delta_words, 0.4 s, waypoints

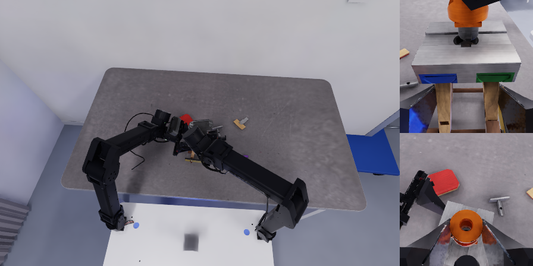R 9 761 435, -7 65 76, 99 -3 12, 32. L -22 848 445, 91 39 -13, -14 1 -99, 61. Camera 973, 0 86 50, 100 0 0

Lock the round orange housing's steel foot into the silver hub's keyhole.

R left 4 up 4 away 2 tipaway 1 tipleft 2 close 32 L left 1 down 4 tipleft 1 close 41
